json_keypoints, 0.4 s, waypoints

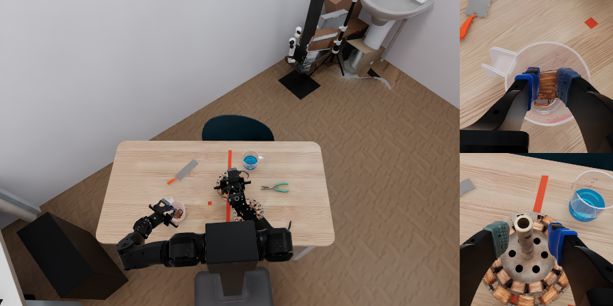R 369 -14 175, 82 8 -57, 11 -99 1, 39. L 251 266 108, 60 -48 -63, -63 -78 0, 18. Camera -161 -8 1370, 48 -1 -88, -6 -100 -2
{"right": {"points": [270.7, -23.4, 244.1, 365.6, 15.4, 175.0, 371.8, -43.5, 175.8]}, "left": {"points": [178.9, 324.1, 184.1, 239.6, 251.3, 108.0, 263.4, 281.0, 108.1]}}

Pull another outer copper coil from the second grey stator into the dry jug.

{"right": {"points": [271.0, -21.7, 245.3, 366.1, 18.1, 176.9, 372.3, -42.0, 177.1]}, "left": {"points": [178.9, 324.1, 184.1, 245.2, 258.3, 108.1, 257.7, 273.8, 108.2]}}
